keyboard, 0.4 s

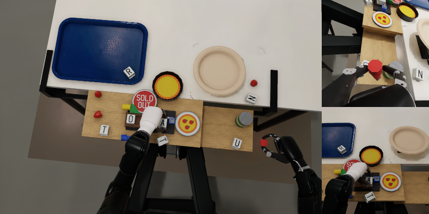R 394 1114 108, -69 68 24, 8 -27 96, 25, tips 0 100 182, 1 141 180, -8 100 123, -30 101 120, -51 110 120. L 8 1189 196, 50 87 -7, 12 1 99, 36, tips 12 104 185, 12 155 185, 14 106 127, 37 110 123, 59 116 121. Camera 1233, 0 98 22, 100 0 0

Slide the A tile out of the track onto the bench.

R> x15 L> a42 r24 s4 x13
